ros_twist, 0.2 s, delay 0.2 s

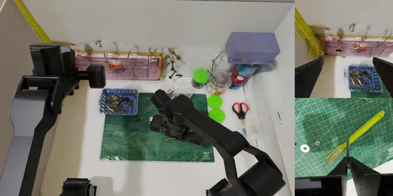R 216 -94 53, -6 -14 -99, -33 -93 15, 3. L 352 233 291, 77 2 -64, 2 -100 0, 86. Camera 24 14 790, 43 1 -90, 3 -100 0

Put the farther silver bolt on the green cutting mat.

right_twist: {linear: {x: -0.058, y: 0.192, z: -0.014}, angular: {x: 0.22, y: -0.08, z: -0.02}}
right_gripper: {position: 0.000}
left_twist: {linear: {x: 0.000, y: 0.000, z: 0.000}, angular: {x: 0.00, y: 0.00, z: 0.00}}
left_gripper: {position: 0.086}
